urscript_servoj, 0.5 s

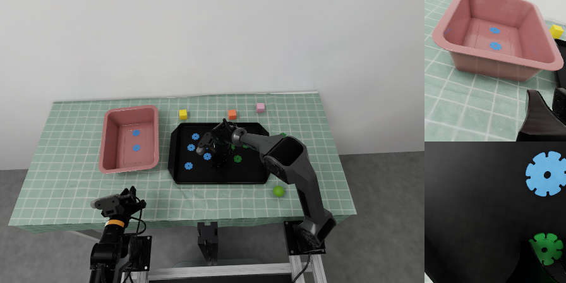R joints 37 126 -83 1 53 -19, 313 -42 16, -1 0 -100, 84 -55 -1, 32. L joints -4 1 1 6 25 -23, 171 288 133, 90 -5 -43, 7 -96 26, 18. Camera -111 20 932, 49 -3 -87, -8 -100 -1
servoj([0.6517, 2.1945, -1.4508, 0.0209, 0.9242, -0.3355]) # right
rq_move(174) # right
servoj([-0.0622, 0.0220, 0.0215, 0.0997, 0.4376, -0.3941]) # left
rq_move(210) # left

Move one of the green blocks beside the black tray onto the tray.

servoj([0.6533, 2.1764, -1.4492, 0.0255, 0.9329, -0.3370]) # right
rq_move(131) # right
rq_move(213) # left
